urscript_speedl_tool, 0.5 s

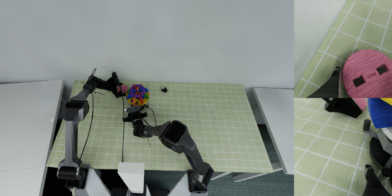R -68 911 504, -24 53 81, 96 0 28, 22. L -149 919 680, 69 67 28, 39 -1 -92, 88. Camera 944, 2 83 55, 100 -2 0

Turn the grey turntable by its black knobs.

speedl(in_tool([0.000, 0.000, 0.000, 0.00, 0.00, 0.00]), a=5) # right
rq_move(197) # right
speedl(in_tool([0.000, 0.003, 0.000, 0.00, 0.00, 0.00]), a=5) # left
rq_move(33) # left
